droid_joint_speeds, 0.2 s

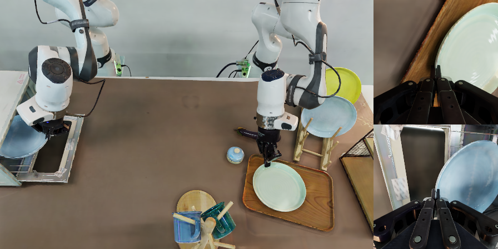R joints -1 3 1 -128 -30 126 21, 523 -478 90, -2 -38 -92, 0 -92 38, 3. L joints -39 12 23 -135 37 168 -154, 588 303 23, 43 14 -89, 86 26 45, 3. Camera 1045 -51 890, -59 6 -81, 2 100 6

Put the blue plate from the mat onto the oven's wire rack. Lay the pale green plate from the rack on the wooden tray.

[0.00, 0.00, 0.00, -0.01, 0.00, 0.00, 0.00, 1.00, 0.00, 0.00, 0.00, 0.00, 0.00, 0.00, 0.00, 1.00]
